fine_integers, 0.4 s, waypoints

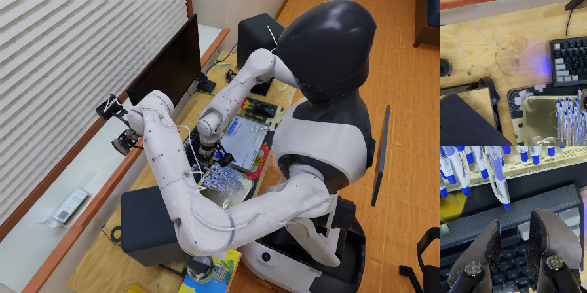R 405 52 72, 2 22 -98, 26 94 22, 20. L 559 243 439, 57 -8 -82, -14 -99 0, 120. Camera 78 581 1132, 24 -50 -83, -91 -42 -1
40525,5162,7192,-4137,-30883,-3445,2018,55944,24329,43890,29479,-2124,9403,12020

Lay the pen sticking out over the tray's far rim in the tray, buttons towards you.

40430,3836,7136,-1989,-31238,-2757,1982,55944,24329,43890,29479,-2124,9403,12020
